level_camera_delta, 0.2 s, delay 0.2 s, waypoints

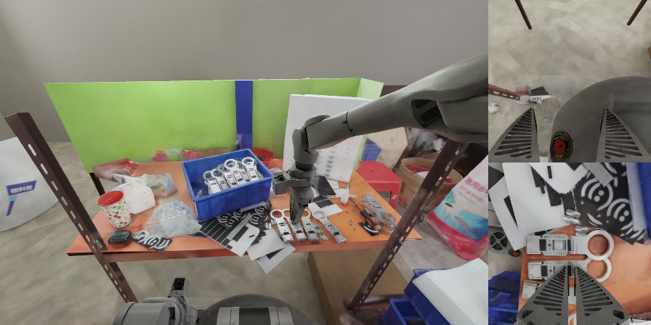R 186 569 543, 0 100 1, -18 -1 98, 11. L -199 815 337, 0 91 41, 100 0 0, 119. Base. Camera 588, 0 50 86, 100 1 0

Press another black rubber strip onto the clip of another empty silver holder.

R499494496499501500501 L500501500500500500500 B500500500
